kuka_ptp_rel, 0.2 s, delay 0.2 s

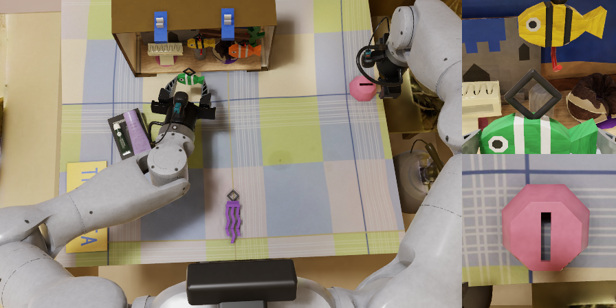R joints 1 -55 -55 -50 44 1 52, 490 -362 70, 0 0 -100, 100 -4 0, 81. L joints 57 -47 -9 -99 -62 -8 49, 489 87 98, 91 -15 -39, -15 -99 1, 61. Camera 91 11 1116, 22 -1 -98, -5 -100 0

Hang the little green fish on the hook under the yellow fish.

R: GRIP(82.5)
L: PTP_REL {A1 0.01, A2 -2.45, A3 0.47, A4 4.20, A5 2.45, A6 -2.70, A7 -1.01}
L: GRIP(20.9)
